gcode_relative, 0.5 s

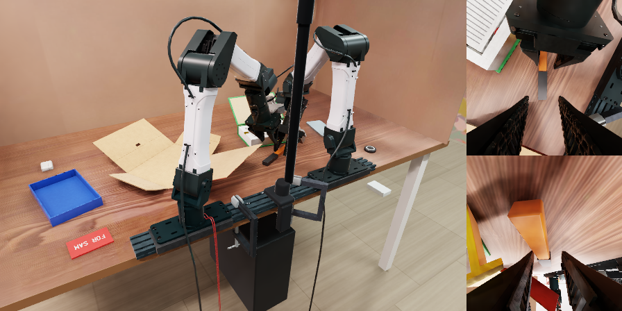R 201 -172 20, -17 47 -87, -95 -32 1, 37. L 187 -107 89, 2 -35 -94, -90 -42 13, 44. Camera -592 453 565, 76 -42 -49, -48 -88 0

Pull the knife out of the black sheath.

T1 G91 G1 X-0.3 Y0.7 Z-3.1 A0.1 B-0.3 C-0.3 S36.8
T2 G91 G1 X0.0 Y0.0 Z0.0 A0.0 B0.0 C0.0 S42.3
